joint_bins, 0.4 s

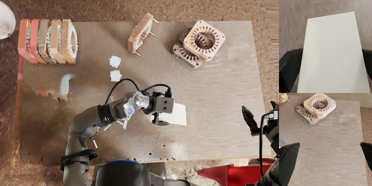R joints 38 -94 -95 12 45 74 64, 232 -366 244, 79 13 -60, 16 -99 -1, 82. L joints -83 18 -58 10 -42 47 -40, 242 -147 44, -16 -75 -64, -98 19 2, 76. Camera 146 -3 860, 20 -5 -98, -1 -100 5

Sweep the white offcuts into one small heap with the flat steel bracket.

128 128 128 128 128 128 128 255 127 118 132 138 128 133 139 191
